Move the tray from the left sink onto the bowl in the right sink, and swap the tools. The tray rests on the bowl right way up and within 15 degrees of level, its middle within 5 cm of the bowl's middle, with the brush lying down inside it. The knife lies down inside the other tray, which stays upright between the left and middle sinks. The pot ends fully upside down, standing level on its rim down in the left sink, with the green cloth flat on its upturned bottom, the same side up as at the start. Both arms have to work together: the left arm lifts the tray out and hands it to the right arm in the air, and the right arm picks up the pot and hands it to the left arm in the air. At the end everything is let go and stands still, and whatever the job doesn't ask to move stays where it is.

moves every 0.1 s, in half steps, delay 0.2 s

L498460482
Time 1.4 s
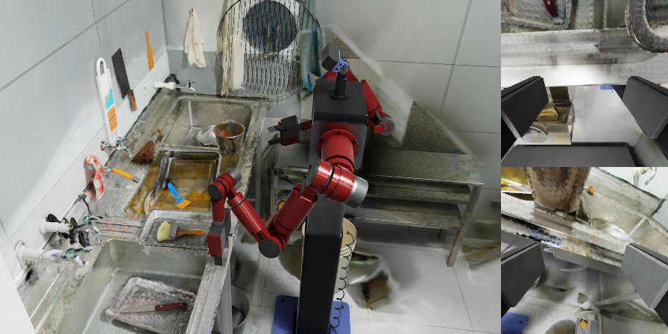C535 R519796744408539511499470595078e651762728 L474794532503600499516501599078e518771523

L496420464
L491446479
L494486497
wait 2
L494504501502500502500e502502500
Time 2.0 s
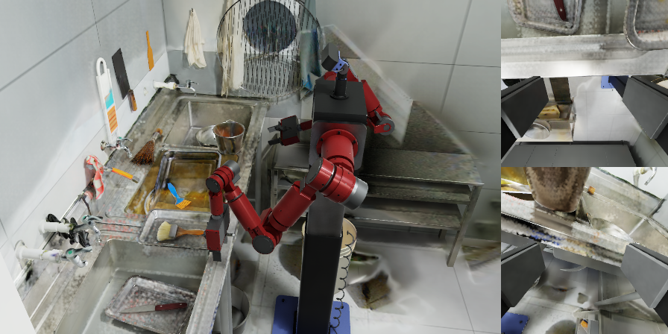C535 R519796744408539511499470595078e651762728 L474784527503600499516501599078e513767523

L476512503505496507500e506506499
L456520501510492515500e512510497
L441526493513490521500e516514496
L427530483511488527500e520516496
L418532470508488529500e522518495
L418530454504486532500e524518495
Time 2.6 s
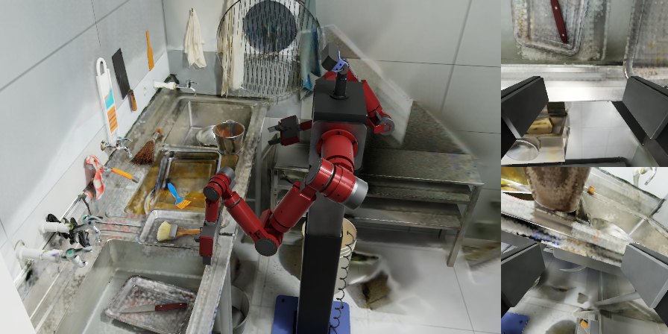C535 R519796744408539511499470595078e651762728 L459790526484598507509494599078e516769522

L420526439500484532500e526518495
L431522428496486531500e524516495
L443518426493488527500e522514495
L457514433493490521500e518512496
L473510445492494515500e514508498
